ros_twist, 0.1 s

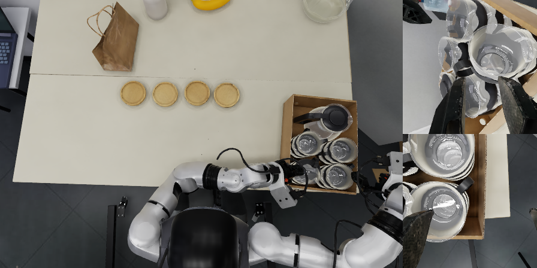R 166 -450 181, 35 -2 -93, -7 -100 0, 82. L 172 -257 176, 9 -83 -55, -28 51 -81, 26. Camera 142 1 896, 18 2 -98, 3 -100 -1

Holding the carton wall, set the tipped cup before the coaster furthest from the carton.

right_twist: {linear: {x: 0.000, y: 0.000, z: 0.000}, angular: {x: 0.00, y: 0.00, z: 0.00}}
right_gripper: {position: 0.082}
left_twist: {linear: {x: 0.000, y: 0.000, z: 0.000}, angular: {x: 0.00, y: 0.00, z: 0.00}}
left_gripper: {position: 0.026}
